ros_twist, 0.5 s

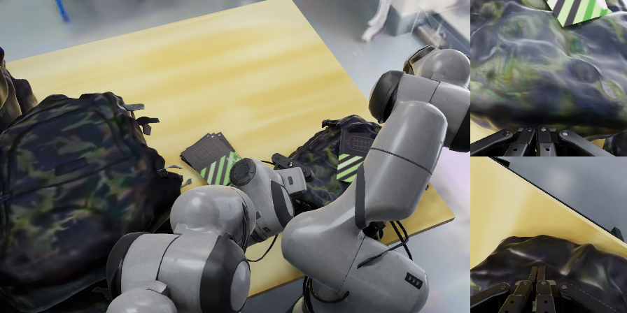R 211 -914 98, 37 17 -91, -92 -5 -38, 4. L 249 -481 111, -17 -50 -85, -97 -4 22, 0. Camera -77 119 1252, 41 -43 -81, -72 -69 0

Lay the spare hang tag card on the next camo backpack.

right_twist: {linear: {x: 0.003, y: -0.021, z: 0.113}, angular: {x: 0.00, y: 0.00, z: 0.01}}
right_gripper: {position: 0.018}
left_twist: {linear: {x: 0.017, y: 0.068, z: 0.157}, angular: {x: 0.00, y: 0.00, z: 0.12}}
left_gripper: {position: 0.000}
